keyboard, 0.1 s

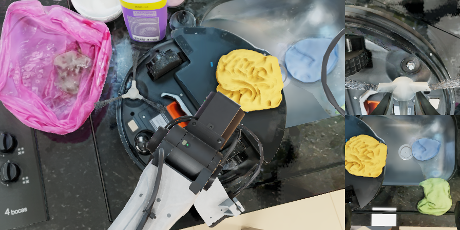R 292 487 188, -13 89 44, 97 1 26, 98. L 31 691 74, 6 100 7, -81 9 -59, 22. Camera 790, 0 97 24, 100 0 0

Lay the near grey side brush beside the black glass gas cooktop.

L> a10 r1 s2 q2 x22
